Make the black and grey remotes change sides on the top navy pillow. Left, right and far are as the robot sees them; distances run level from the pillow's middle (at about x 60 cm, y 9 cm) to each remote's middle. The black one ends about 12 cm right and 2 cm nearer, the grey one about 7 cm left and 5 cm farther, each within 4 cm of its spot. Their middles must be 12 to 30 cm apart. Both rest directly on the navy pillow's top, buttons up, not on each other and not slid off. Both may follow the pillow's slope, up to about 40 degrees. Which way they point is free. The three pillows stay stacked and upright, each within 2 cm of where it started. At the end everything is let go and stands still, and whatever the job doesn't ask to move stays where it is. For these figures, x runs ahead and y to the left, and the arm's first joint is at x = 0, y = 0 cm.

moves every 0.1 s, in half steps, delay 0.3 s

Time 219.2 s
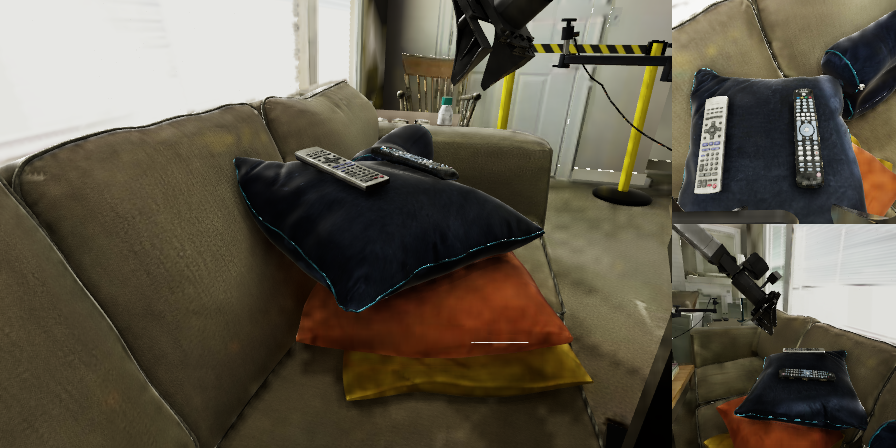C523 R551516432450570551580515558073

hold
hold
hold
hold
hold
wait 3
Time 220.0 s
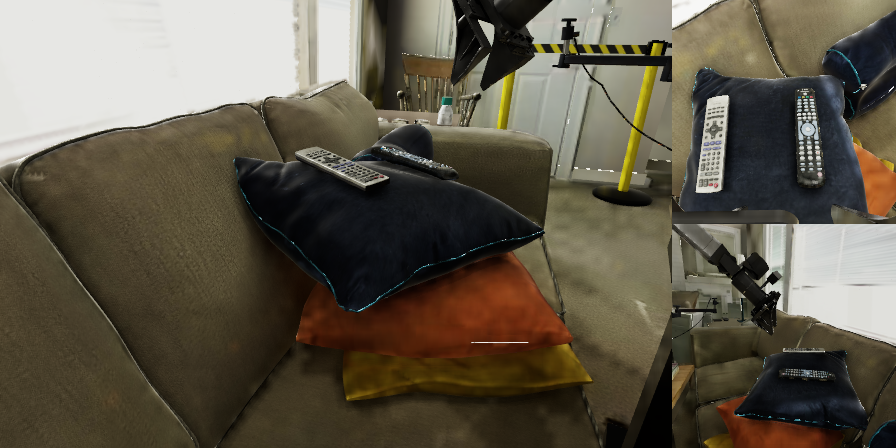C523 R551516432449570551580515558073

hold
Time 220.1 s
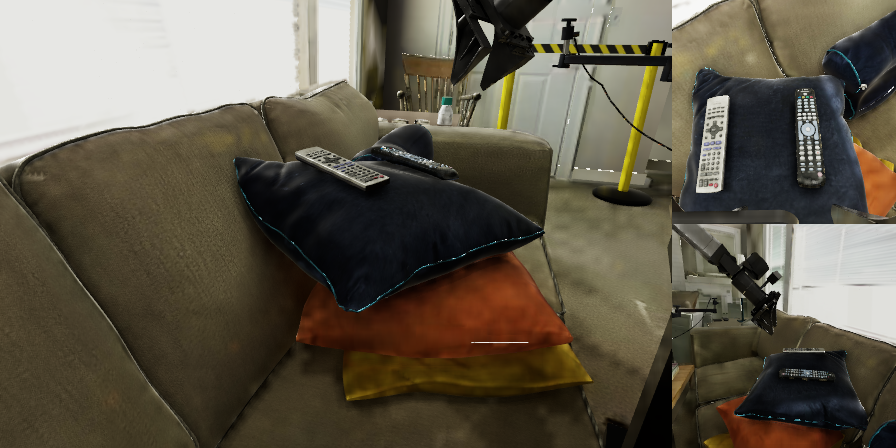C523 R551516432449570551580515558073

done
